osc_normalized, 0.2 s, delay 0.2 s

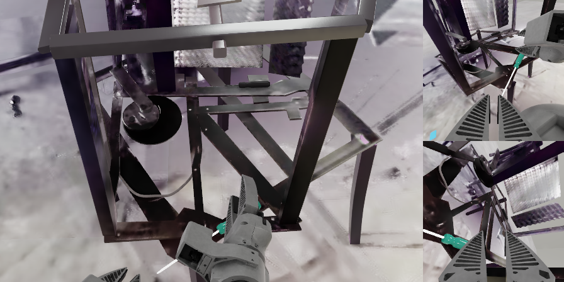R 480 -45 654, 90 -8 -43, 37 -38 85, 41. L 324 146 655, 71 -27 -65, -45 -88 -12, 16. Camera 52 17 1448, 56 -1 -83, -2 -100 0

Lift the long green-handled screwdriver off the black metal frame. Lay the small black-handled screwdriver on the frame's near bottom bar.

[0.294, 0.016, -0.074, -0.153, 0.131, 0.046, 0.30, 0.033, -0.088, -0.068, 0.016, 0.065, -0.091, 0.74]
